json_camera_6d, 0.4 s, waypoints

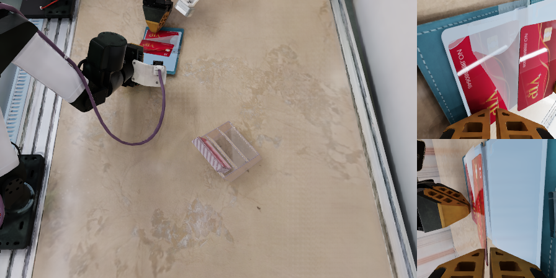R -172 -212 905, 27 -53 80, -16 80 58, 1. L -142 -292 959, -20 90 39, -21 35 -91, 0. Camera 753, 1 -44 -90
{"right": {"position": [-0.172, -0.212, 0.905], "rotation": [0.949, 0.288, -0.130, -0.163, 0.797, 0.581], "gripper": 0.001}, "left": {"position": [-0.142, -0.292, 0.959], "rotation": [0.957, 0.262, -0.121, -0.211, 0.350, -0.913], "gripper": 0.000}}

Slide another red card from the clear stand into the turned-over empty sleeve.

{"right": {"position": [-0.173, -0.206, 0.901], "rotation": [0.949, 0.289, -0.130, -0.168, 0.807, 0.566], "gripper": 0.000}, "left": {"position": [-0.149, -0.296, 0.987], "rotation": [0.953, 0.293, -0.079, -0.209, 0.446, -0.870], "gripper": 0.000}}
